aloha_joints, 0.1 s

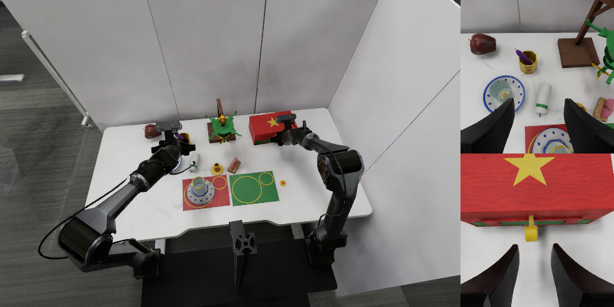R joints 9 109 -65 -3 16 6, 454 -247 101, 56 6 -83, 10 -99 0, 34. L joints -36 77 -57 35 39 -51, 346 174 251, 70 -4 -71, -2 -100 3, 50. Camera -181 10 975, 55 -2 -84, -7 -100 -1
[-0.626, 1.342, -1.002, 0.615, 0.675, -0.886, 0.50, 0.154, 1.895, -1.126, -0.056, 0.284, 0.112, 0.34]

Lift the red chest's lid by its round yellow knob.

[-0.620, 1.334, -0.989, 0.578, 0.659, -0.846, 0.51, 0.167, 1.897, -1.123, -0.081, 0.268, 0.135, 0.35]
